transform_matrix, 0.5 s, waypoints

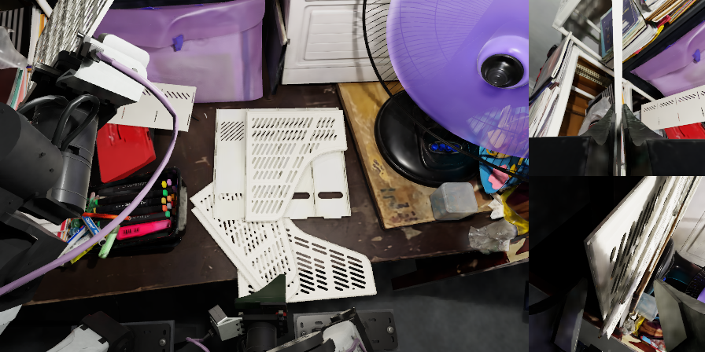R 91 -101 4, 87 -8 -48, 48 5 87, 69. L 327 153 476, 100 0 -1, -1 -70 -71, 5. Camera 29 -64 821, 37 -2 -93, -5 -100 0
right matrix: 0.045 0.482 0.875 0.091 0.996 0.049 -0.079 -0.101 -0.081 0.875 -0.478 0.004; gripper: 0.069
left matrix: 0.008 -0.008 1.000 0.327 -0.712 -0.702 0.000 0.153 0.702 -0.712 -0.012 0.476; gripper: 0.005

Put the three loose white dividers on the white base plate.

right matrix: 0.007 0.473 0.881 0.101 1.000 0.001 -0.009 -0.086 -0.005 0.881 -0.473 0.005; gripper: 0.056
left matrix: 0.009 -0.009 1.000 0.327 -0.713 -0.701 0.000 0.153 0.701 -0.713 -0.012 0.476; gripper: 0.000
